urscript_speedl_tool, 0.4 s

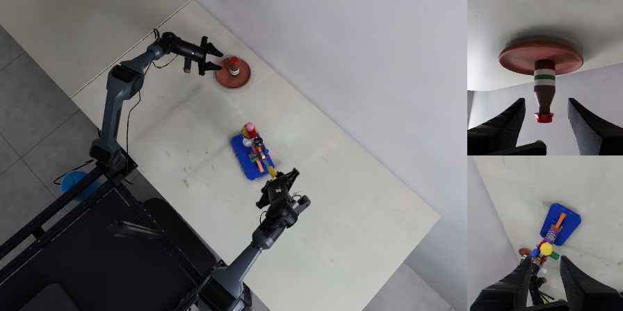R 130 1090 223, 1 82 58, -69 42 -59, 36. L -64 1249 744, 85 53 -4, 5 0 100, 55. Camera 1337, 0 96 27, 100 0 0

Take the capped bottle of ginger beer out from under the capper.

speedl(in_tool([0.000, 0.000, 0.000, 0.00, 0.00, 0.00]), a=5) # right
rq_move(162) # right
speedl(in_tool([-0.003, -0.002, 0.001, 0.00, 0.00, 0.00]), a=5) # left
rq_move(113) # left
